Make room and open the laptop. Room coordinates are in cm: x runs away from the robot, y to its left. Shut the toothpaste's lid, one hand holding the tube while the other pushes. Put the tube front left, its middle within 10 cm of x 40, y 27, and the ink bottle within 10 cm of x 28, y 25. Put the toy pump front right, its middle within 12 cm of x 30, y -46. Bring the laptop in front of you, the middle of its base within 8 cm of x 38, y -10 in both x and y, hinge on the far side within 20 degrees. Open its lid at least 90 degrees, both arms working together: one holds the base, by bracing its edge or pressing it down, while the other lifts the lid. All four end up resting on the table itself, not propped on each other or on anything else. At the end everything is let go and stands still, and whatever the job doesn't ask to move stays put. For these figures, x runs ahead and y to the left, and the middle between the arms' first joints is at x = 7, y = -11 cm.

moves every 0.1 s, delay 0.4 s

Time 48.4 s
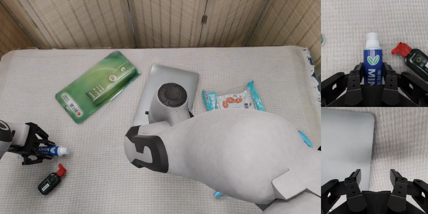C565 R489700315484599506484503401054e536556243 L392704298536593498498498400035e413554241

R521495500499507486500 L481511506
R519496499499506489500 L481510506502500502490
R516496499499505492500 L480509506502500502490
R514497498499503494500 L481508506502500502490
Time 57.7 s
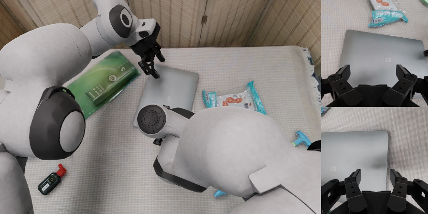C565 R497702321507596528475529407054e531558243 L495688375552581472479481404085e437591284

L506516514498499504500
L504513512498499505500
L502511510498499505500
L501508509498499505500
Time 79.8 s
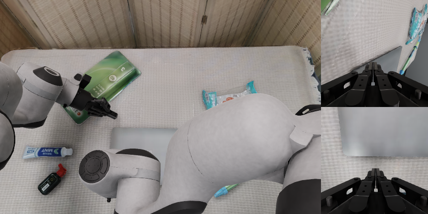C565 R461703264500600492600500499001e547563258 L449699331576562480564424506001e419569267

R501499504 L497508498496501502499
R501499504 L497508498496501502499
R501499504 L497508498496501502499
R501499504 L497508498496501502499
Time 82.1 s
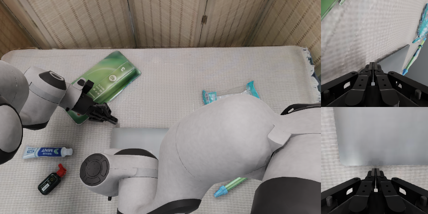C565 R461707267501600497600499497001e542564258 L448707328575562475566425511001e418573272

R494510493495500502499 L501507504504500500499
R494509493495500502499 L501506504504500500499
R494509493495500502499 L501505505504500500499
R494509493495500502499 L501504504504500500499
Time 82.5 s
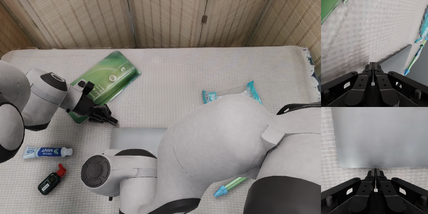C565 R462709268501600499600499497001e541564259 L448709328574562475566425510001e418574273

R494509493495500502499 L501504504504500500499
R494509493495500502499 L501504504504500500499
R494509493495500502499 L501504503504500500499
R494509493495500502499 L502504503504500500499
R494509493495500502499 L502504503504500500499
R494508493495500502499 L502504503504500500499
R494508493495500502499 L502504503504500500499
R494509493495500502499 L502504503504500500499
R494509493495500502499 L502504503
R494509493495500502499 L502503502
R494508493495500502499 L502501501
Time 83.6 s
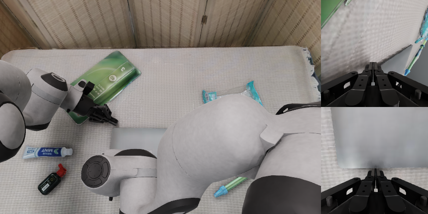C565 R462709268501600499600499497001e541564259 L448710328574562475566425510001e418575273

R494508493495500502499 L502500501
R494508493495500502499 L502499501
R494508493495500502499 L502499501
R494508493495500502499 L502499501
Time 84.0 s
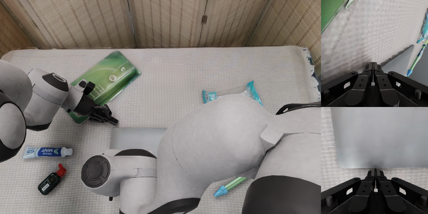C565 R462709268501600499600499497001e541564259 L448711329573563475566426507001e418575273

R494508493495500502499 L502499501
R494509493495500502499 L502499501
R494508493495500502499
R494509493495500502499
R494509493495500502499
R494509493495500502499
R494508493495500502499
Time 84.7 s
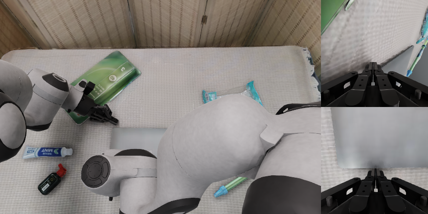C565 R462709268501600499600499497001e541564259 L448711329574563476566425507001e418575274

R494509493495500502499
R494508493495500502499
R494508493495500502499
R494503492495500502499
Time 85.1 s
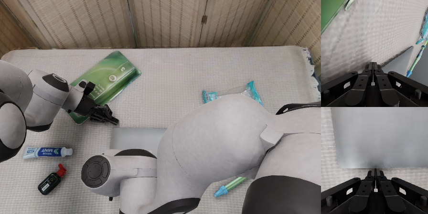C565 R462709268501600499600499497001e541564259 L448711329574563477566425507001e418575274

R494497492495500502499
R494496491495500502499
R495496490495500502499
R498501491495500501499
R500506492495500500499
R501507492495501500499
R501510493495501500499
R500513494495500500499
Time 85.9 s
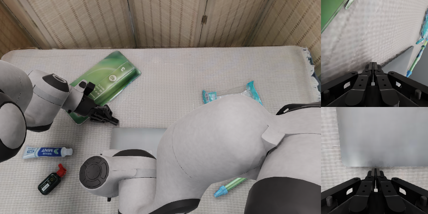C565 R460708267500600499600500498001e541564259 L448711329574563477566425507001e418575274

R499512494495500501499
R497510494496500501499
R497508493496500501499
R497508493496500501499
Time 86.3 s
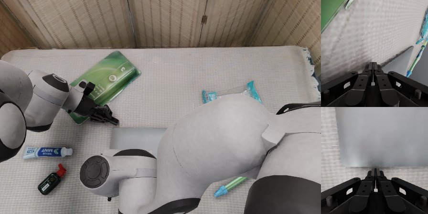C565 R460708267500600499600500498001e541564259 L448711329574563477566425507001e418575274

R497508493496500501499
R497508493496500501499
R497508493496500501499
R497508493496500501499
R497508493496500501499
R497508493496500501499
R497508493496500501499
R497508493496500501499
R497508493496500501499
R497508493496500501499
R497500492496500501499
R497492490496500501499
R497489488496500501499
R498488486496500501499
R503493487496500500499
R507499488496501499499
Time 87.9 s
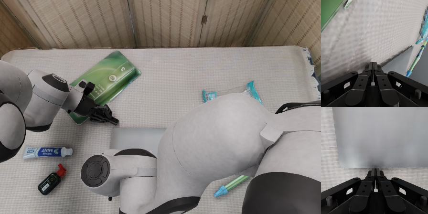C565 R461709268501600499600499498001e541565259 L448711329574563477566425507001e418575273

R509506490496501498499
R509510491496501498499
R508510492496501498499
R506512492496501499499
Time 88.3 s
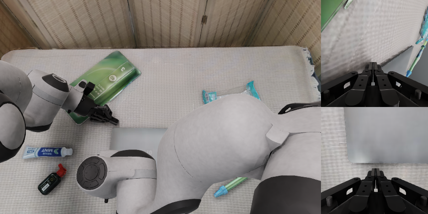C565 R458706266498600498600502499001e542564259 L448711329574563477566425507001e418575273

R504512492496500499499
R502512492496500500499
R500511494496500500499
R499510497496500501499
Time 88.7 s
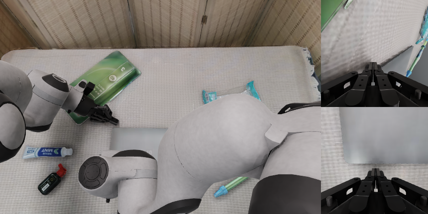C565 R459707266499600498600501498001e542564259 L448711329574563477566425507001e418575273

R497509497497500501499
R496507496497500502499
R496506494496500502499
R496506493496500501499
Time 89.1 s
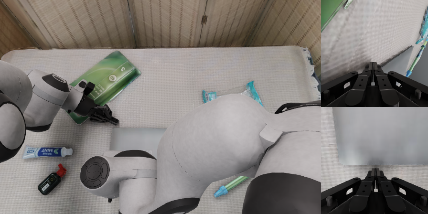C565 R461709266501600498600499498001e541565260 L448711329574563477566425507001e418575273

R496505493496500501499
R497505493496500501499
R497505493496500501499
R497505493496500501499
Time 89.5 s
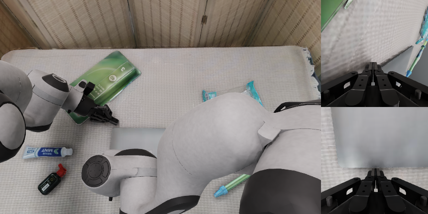C565 R461710267501600498600499498001e541565260 L448711329574563477566425507001e418575273

R497505493496500501499
R497505493497500501499
R498505493497500501499
R498504496
R499502498
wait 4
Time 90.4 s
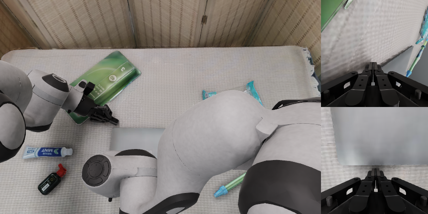C565 R460711266500600495600500497001e541567262 L448711329574563477566425507001e418575273

R500501502 L500500498
R500501505 L500500496
R500501507 L500500494
R501501508 L500500492
R501501507 L500500492
R502501507 L500499491
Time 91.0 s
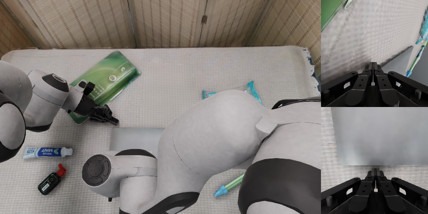C565 R460711266500600495600500498001e541567262 L448711329574563477566425507001e418575273

R502500508 L500499491
R502500510 L500499491
R502500512 L500499492
R503500514 L500499492
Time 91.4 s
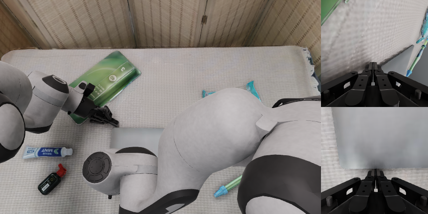C565 R460711267499600495600500497001e541567263 L448711327574563477566425508001e418574273

R503500516 L500499492
R503499518 L500499492
R503496518 L500499492
R503492518 L500499492
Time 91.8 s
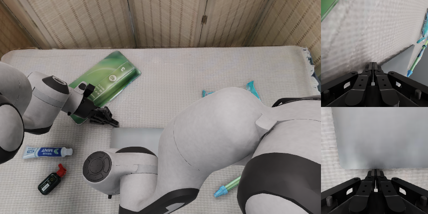C565 R459711267499600495600501496001e541568263 L448711327574564477566426508001e418574272

R503486518 L500499492
R503480518 L500499492
R503474520 L500499492
R503469521 L500499492
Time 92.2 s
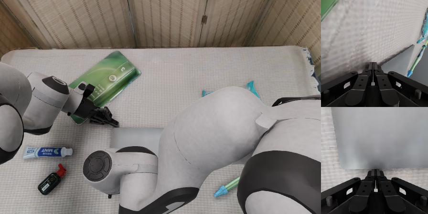C565 R459712267499600494600501496001e542568264 L448711327574564478566425507001e418574272

R503463521 L500499492
R503458522 L500499492
R504454524505499500499 L500499492
R506452525507498499499 L500500492
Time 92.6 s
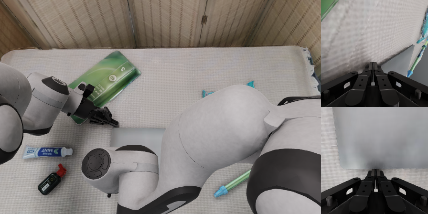C565 R459709267500600493600500497001e544568264 L448711327574564478566425507001e418574272

R507451528508498498499e506466448 L501500492
R509453529509498497499e504468447 L501500492
R513460524508498495499 L501500494
R515467517507498494499 L502501496
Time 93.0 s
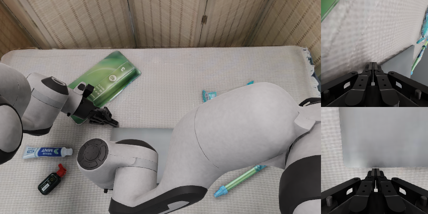C565 R458700269498600490600502496001e551565261 L448711327574564479566425507001e418573272

R515475513506498494499 L502501497
R515480513505499494499 L502501498
R514486511511499494499 L502501498
R513491510518498494499 L502501498
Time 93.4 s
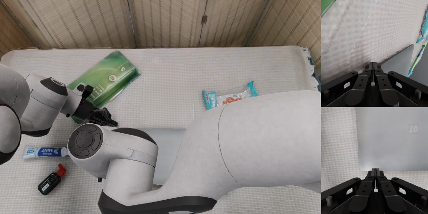C565 R457685277495600498600505496001e556559253 L448710326574563479566425508001e418573271

R514495509524498493499 L502501498
R515501507528500492499 L502501499
R515508507529501493499 L502501499
R514512508528501493499 L502501499
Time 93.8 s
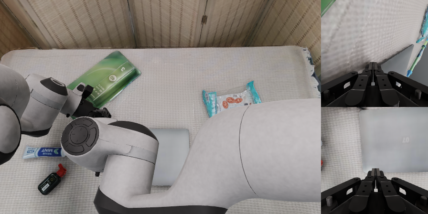C565 R457677282495600503600506496001e559557248 L448710326574563479566425508001e418573271

R514513514525500493499 L502501500
R514512519523500493499 L502501500
R513510527515500494499 L502502500
R513509531508500494499 L502502501
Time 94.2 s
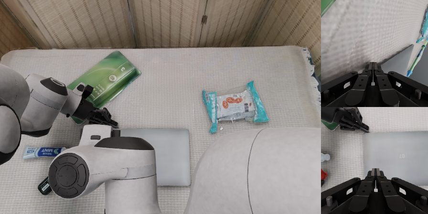C565 R457670286496595532600506498001e559553239 L448710326574563479566425508001e418573271

R511507539502500494499 L502502501
R510504546499499495499 L502502501
R509507535498499494499 L502502501
R508508534494499494499 L502502501
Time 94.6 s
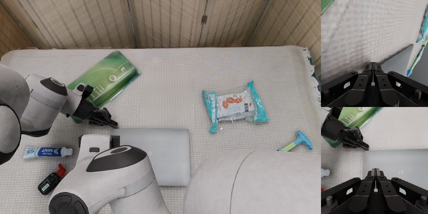C565 R458669291497586550600505498001e555551234 L448710326574563479566425508001e418573271

R506509534491499494499 L502502501
R505510528493499494499 L501502502
R504509530494499493499 L501502502
R503510522497499493499 L501502502
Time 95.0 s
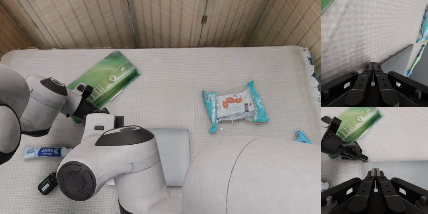C565 R460666305496586550600506497001e552551233 L448710326574563478566425507001e418573271

R502510526496498493499 L501503503
R503510521498499493499 L501503503
R506511527498499493499 L501503503
R508514528498500493499 L501503503
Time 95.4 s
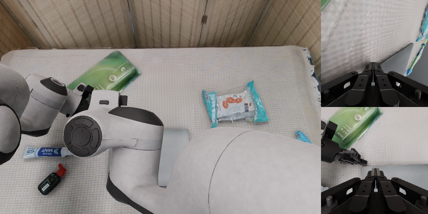C565 R461666313496592540600506497001e545551231 L448710325574563478566425507001e418573271

R509517527496499494499 L501503503
R510518520497499494499 L501503503
R509520516497500494499 L501503508
R508521511496500494499 L501503512
